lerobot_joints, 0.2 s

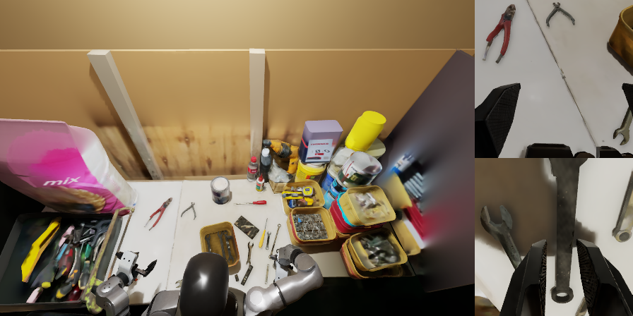R joints -84 -82 119 -1 -44 -33 20, 187 -272 16, 0 0 -100, 18 98 0, 22. L joints 23 39 73 -46 -19 72 -79, 160 291 187, 76 -27 -59, -31 -95 4, 82. Camera -50 -61 1051, 66 0 -75, 3 -100 2
{"right_j1.pos": -83.5, "right_j2.pos": -82.2, "right_j3.pos": 119.3, "right_j4.pos": -0.9, "right_j5.pos": -43.7, "right_j6.pos": -33.2, "right_j7.pos": 19.8, "right_grip.pos": 26, "left_j1.pos": 22.7, "left_j2.pos": 38.7, "left_j3.pos": 73.3, "left_j4.pos": -46.0, "left_j5.pos": -18.7, "left_j6.pos": 71.5, "left_j7.pos": -79.2, "left_grip.pos": 100}

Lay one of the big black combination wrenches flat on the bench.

{"right_j1.pos": -90.5, "right_j2.pos": -87.5, "right_j3.pos": 118.7, "right_j4.pos": -3.3, "right_j5.pos": -41.5, "right_j6.pos": -41.1, "right_j7.pos": 23.7, "right_grip.pos": 26, "left_j1.pos": 22.7, "left_j2.pos": 38.7, "left_j3.pos": 73.3, "left_j4.pos": -46.0, "left_j5.pos": -18.7, "left_j6.pos": 71.5, "left_j7.pos": -79.2, "left_grip.pos": 100}
